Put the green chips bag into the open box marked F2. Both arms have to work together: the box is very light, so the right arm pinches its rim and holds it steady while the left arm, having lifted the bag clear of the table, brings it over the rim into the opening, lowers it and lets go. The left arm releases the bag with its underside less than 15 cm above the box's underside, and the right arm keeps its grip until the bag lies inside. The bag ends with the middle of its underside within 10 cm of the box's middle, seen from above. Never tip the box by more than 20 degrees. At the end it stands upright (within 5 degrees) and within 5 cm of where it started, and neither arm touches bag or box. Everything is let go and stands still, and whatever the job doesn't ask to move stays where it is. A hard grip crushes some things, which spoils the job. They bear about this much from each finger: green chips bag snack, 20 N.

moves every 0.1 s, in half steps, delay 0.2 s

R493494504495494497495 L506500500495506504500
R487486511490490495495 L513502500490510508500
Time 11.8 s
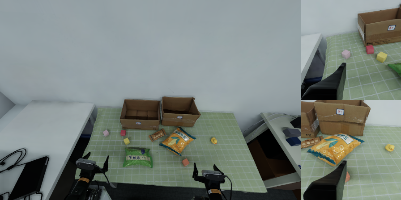C548 R581687301511539591599493491100 L431685311510536593598512484100

R476470523482480489492 L524502503481520513500
R466450539480472485494 L533502504474526517500
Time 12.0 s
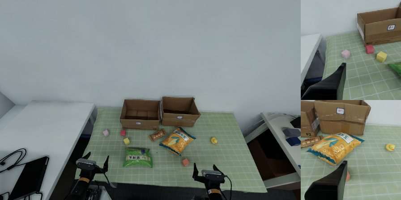C548 R580688301510543590599492493096 L432685311511538592597514482100

R456438559477462482491 L542504507470532523500
R449434576474456479494 L547506508468536525500
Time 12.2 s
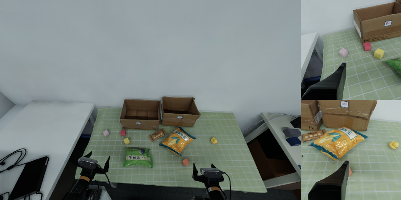C548 R578686302505550586599489501090 L434685311516545588595517474100

R442438591473452477492 L551508508468538530500
R437444601473450477494 L554510509466540532500
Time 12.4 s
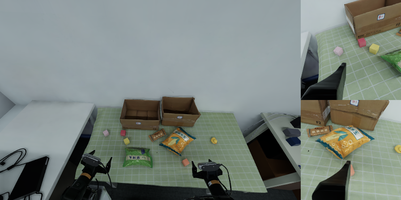C548 R574682307497558581598484514085 L438686312521554582591520464100

R429456608473448477491 L556514511467538534500
R422464613474446479494 L556516511467538534500
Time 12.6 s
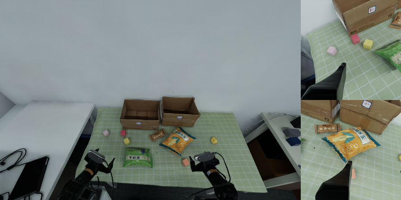C548 R569677315490565575594480529080 L442686312525563573584523452100

R415474617477444480492 L559520512469536534500
R409480619479442482494 L563522511472538535500
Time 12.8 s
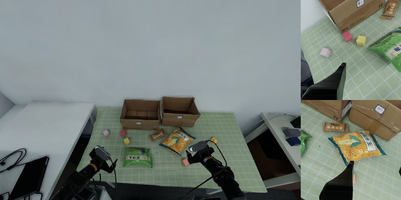C548 R563674324484572567587478545074 L447687313526572564575527440100

R401492621484440484491 L570528508472540537500
R398498623487438485494 L572530508475540540500
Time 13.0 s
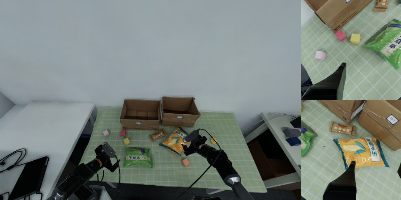C548 R555674334478579557577478560069 L452689314525580555566527430100

R395504621490436489492 L576534506478538541500
R392512620492436490494 L578536506478538543500
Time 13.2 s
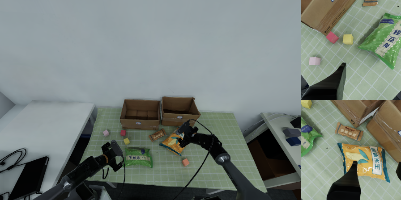C548 R547674344472583549564478574064 L459691315522586546554528421100

R391518614497436492492 L580544505481536544500
R391524610501436496494 L581550503484536546500
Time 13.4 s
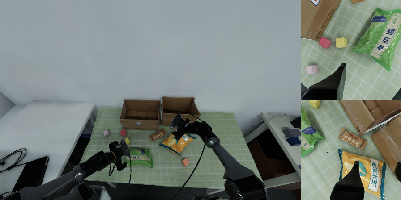C548 R536676357465585538545479587057 L467695316514592536538529412100

R401524596504442499491 L579550503489534544500
R412522584506448500494 L573550503493532542500
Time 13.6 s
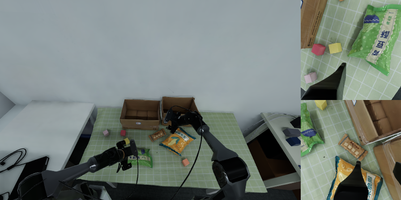C548 R530678364461586533532479592053 L473698316508594532528528408100

R430516563507458502492 L558548504496526537500
R443512551508466504494 L547544503496520533500
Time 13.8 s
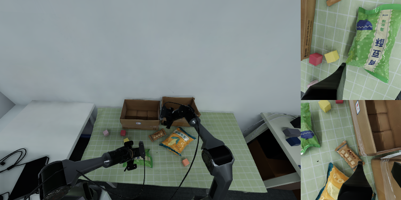C548 R522680371457586527518479596048 L480702317500596529515529405100

R459508535508476504491 L533534504498514526500
R468504525507482502494 L522524503500510519500
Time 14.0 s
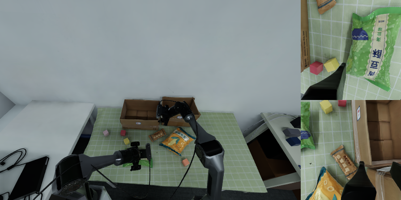C548 R518682376454585524508477597043 L485706317494596529507529405100

R480500515505490503500 L509514501500506513500
R488496508503494503500 L502508499501504508500
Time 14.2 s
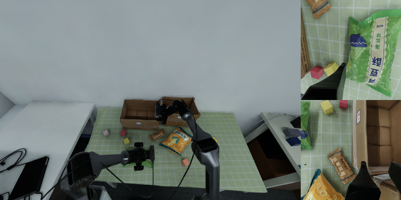C548 R515683378452585522502476597037 L488709318490595529502529404100

R491494505 L497504499
R494494506 L497502499
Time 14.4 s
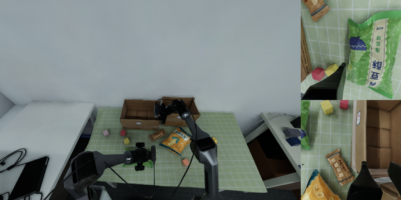C548 R515684378452585522501476597037 L488709318489595529501529404100

R494494506 L497504499
R496496506 L497504499
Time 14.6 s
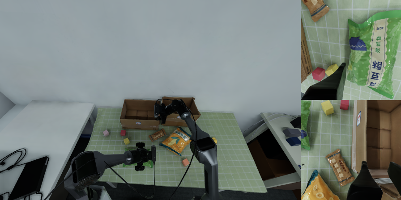C548 R514683378451585522501476597037 L488709318489595529501529404100

R497496503
R497498503
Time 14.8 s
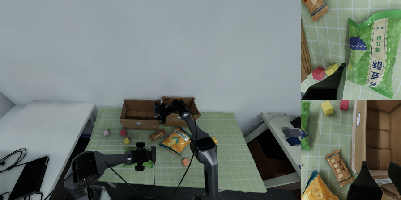C548 R514683378451584522501475597037 L488709318488595529500529404100

hold
hold
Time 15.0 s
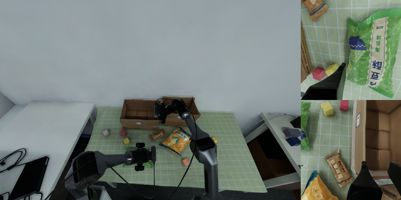C548 R514683379450584522501475597037 L488709318488595529500529404100

hold
hold
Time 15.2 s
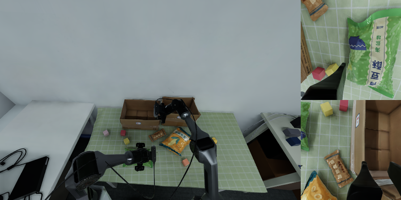C548 R514683379450584522501475597037 L488710318487595529500529404100

R500488494499502498500 L497520503
R498476488 L496540506499502498500
R497482484500504500500 L493560511
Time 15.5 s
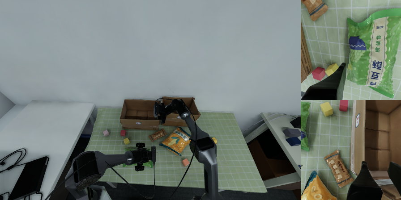C548 R514683379450584522501475597037 L488710318487595529500529404100

R498490482502506499500 L490570514
R498508488 L489568518
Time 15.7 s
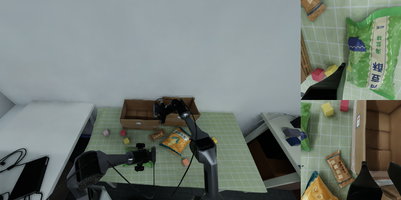C548 R513682377451584521501476597037 L487716318487595529498529404100

R495526497 L489562518
R492538503 L491550516
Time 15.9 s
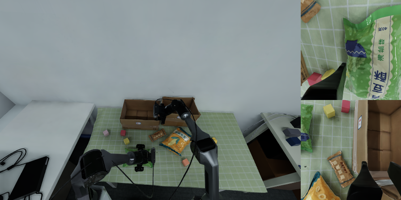C548 R513682376451584522502476597037 L487720320487595529497529404100

R491544505 L491540511
R489548506 L492526507
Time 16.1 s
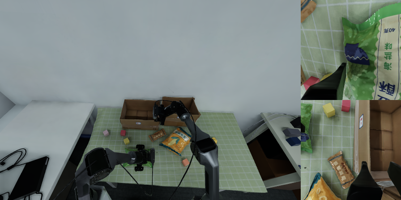C548 R513685376451584523503476597037 L487724321487595529497529404100

R489552506 L492518501
R491548505 L491512499
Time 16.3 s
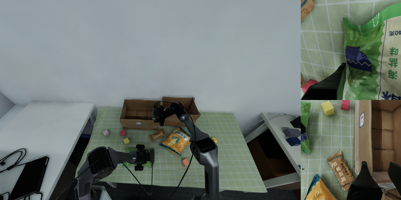C548 R512689376451584523503475597037 L487726322488595530497530405100

R492540503 L491508497
R494530502500500500495 L491506497
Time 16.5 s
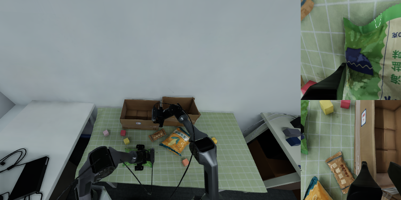C548 R511693377451584523503475597037 L487727322488595530497530405100

R494522502502500499495 L491506497
R496516501500500500494 L493504498498500501495
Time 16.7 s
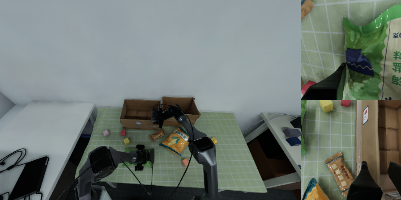C548 R511696377451584523503475597034 L486727322488595529498529404100

R496514501500500500494 L495502497498500501495
R497510499499500498494 L497500499498500501494
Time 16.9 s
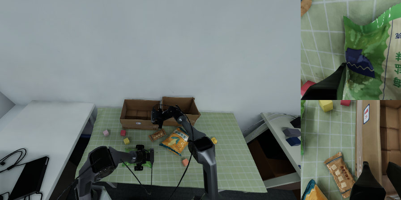C548 R510696377451584524503475597031 L486727322488595529498529404098

R498508501502502499494 L497498499498500501494
R498504501502502499494 L499496498500500500494
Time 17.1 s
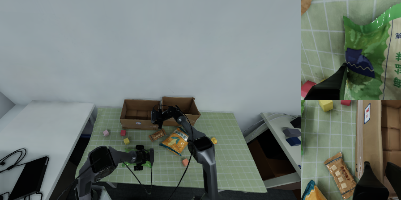C548 R510697377451584523503475597027 L486727322488595529498529404095

R501504502502502499494 L501494497500500500494
R502502499500500500494 L498478507499500498494
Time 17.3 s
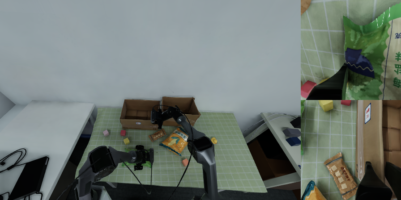C548 R510698377451584524503475597021 L486727322488595529497529404092

R502502499499500498494 L497462518501500496495
R501502497499500498494 L492428539501498491507
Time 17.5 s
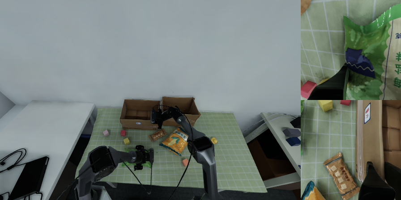C548 R510698377451584524503474597018 L486727322488595529498529404092

R501502496497500499495 L487402555504496488500
R501504496497500499495 L485386575506496485500
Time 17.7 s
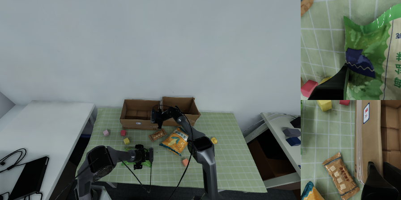C548 R510697378451584525504474596013 L484722325490595528499528404091

R501504496497500499495 L484380583508498485500
R501502497499500498495 L492416558507500489500
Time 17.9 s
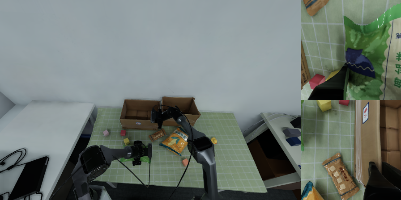C548 R510697378451584525504474596010 L482716330492595529501529404091

R501502497499500498495 L499450530504500494500
R501502497500500500495 L505476509
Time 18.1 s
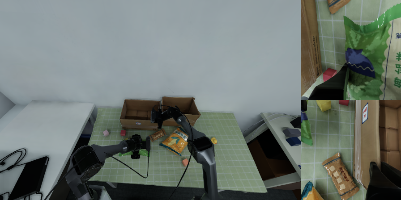C548 R510697378451584525504474596009 L480708337495595531502531405091

R501502497500500500495 L508482504
R501502497500500500507 L509482503
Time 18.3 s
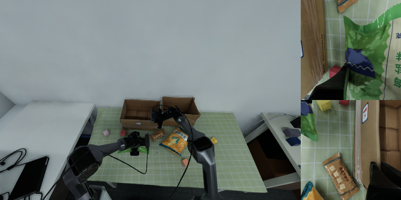C548 R510697378451584525504474596009 L480707337495595531502531405091

L510482505
L509484503
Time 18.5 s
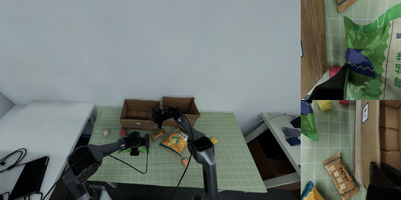C548 R510697378451584525504474596009 L480707337494595531502531405091

L505488503
L503494501
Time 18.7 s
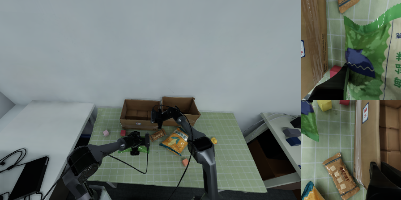C548 R510697377452584525504474596009 L481706337495595531503531405091

hold
hold
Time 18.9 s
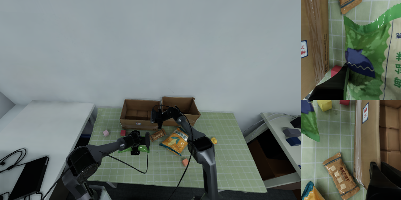C548 R510697377452584525504474596009 L481705338496595532504532405091

hold
L497484518503500497500
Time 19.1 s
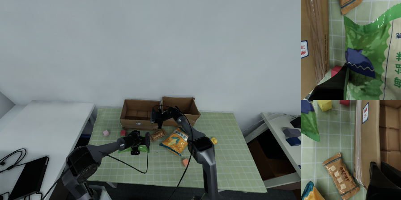C548 R510697377452584525504474596009 L481705338496595532504532405091

L494468538506500494500
L488444571509500491500
L479428596511498490500
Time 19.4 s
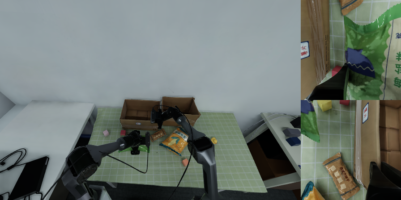C548 R510697377452584525504474596009 L481702341498594533504533406091

L479420619514500491500
L480418631515502493500
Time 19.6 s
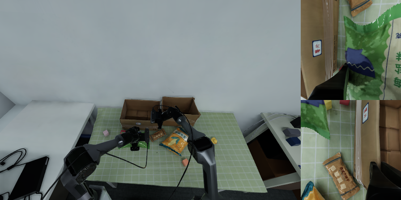C548 R510697377452584525504474596009 L480697347500593536505535407091

L491430642512504492500
L496446647509506491500
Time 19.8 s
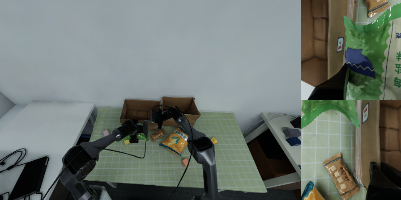C548 R510697377452584525504474596009 L478687361504591542506542409091

L507466647508506485500
L513480647506508479500
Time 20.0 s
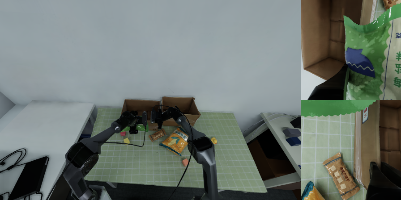C548 R510697377452584525504474596009 L479682371506589544506544410091

L515504634502508474500
L516520623499508473500
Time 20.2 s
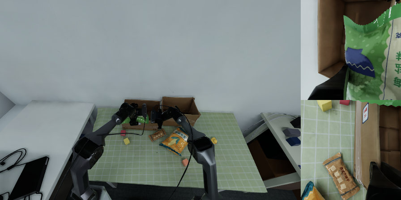C548 R510697377452584525504474596009 L480679384512588547507546412091

L515544601495506472500
L513560584491506472500
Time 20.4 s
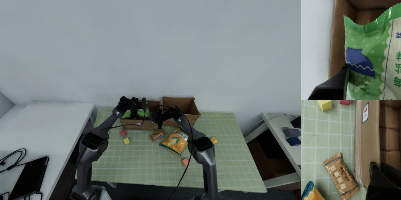C548 R510697377452584525504474596009 L482680397522586547509546412091

L511580566487504475500
L507594552487504479500
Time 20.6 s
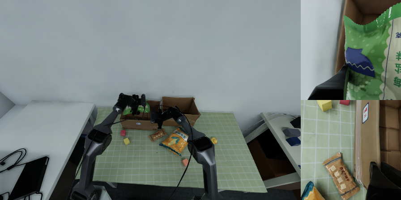C548 R510697377452584525504474596009 L483685404530585544511543410091

L504606537487502487500
L503610527487500492500
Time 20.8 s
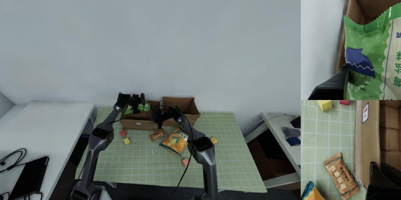C548 R510697377452584525504474596009 L483690407534584542513540409091

L500604519489500497500
L498598513492498503500
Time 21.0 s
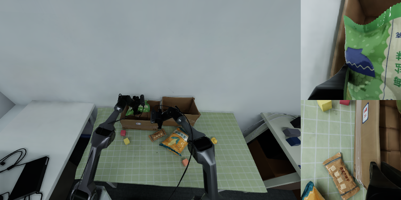C548 R510697377452584525504474596009 L484699409536585538513536408091

L496582508494498506500
L496570508497498505500
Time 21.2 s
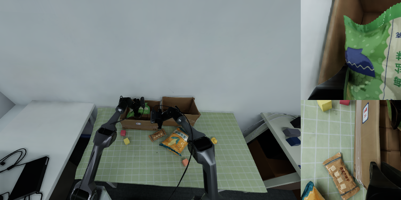C548 R510697377452584525504474596009 L484707410536586535512533406091

L496554508500498506500
L494542508502498506500
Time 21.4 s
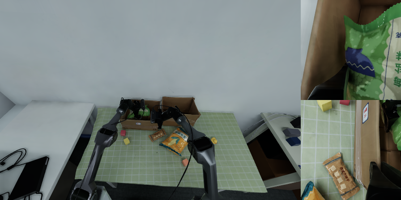C548 R510697377451584525504474596009 L484712410535587534512531406091

L496534506500500506514
L497530503499500504508
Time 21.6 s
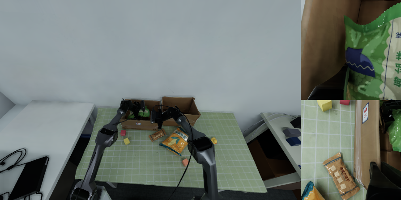C548 R510697377451584525504474596009 L483715411534588535512532406093

L498524501499500504505
L500518500
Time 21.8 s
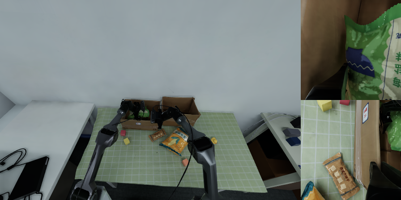C548 R510697377451584525504474596009 L483716411533588535512532406098

L500516500
L500516500
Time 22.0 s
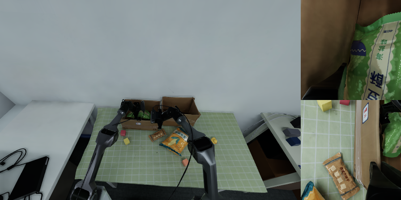C548 R510697377451584525504474596009 L483716411533588534512532406099

L500516500
L498514501
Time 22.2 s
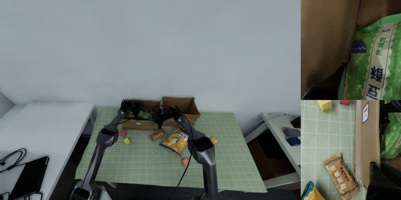C548 R510697377451584525504474596009 L483717411533588534511532406099

L498510501
L499504503
